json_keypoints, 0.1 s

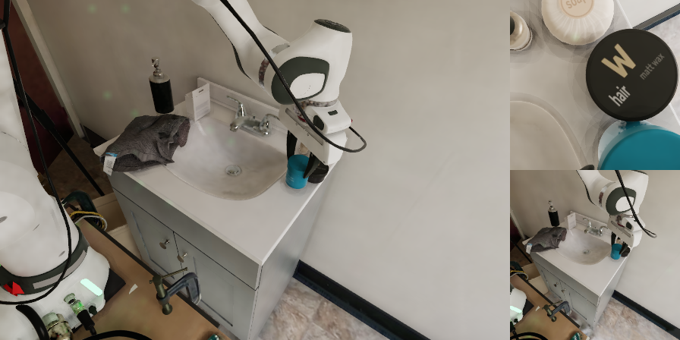R 493 -258 73, 1 0 -100, -47 -88 0, 65. Camera -31 -419 548, 63 35 -69, 54 -84 7
{"arm": {"points": [491.6, -257.7, 192.8, 512.4, -220.0, 72.9, 472.6, -295.3, 72.6]}}

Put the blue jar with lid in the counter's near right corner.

{"arm": {"points": [479.7, -250.6, 220.2, 489.9, -231.1, 100.2, 469.3, -270.2, 100.2]}}
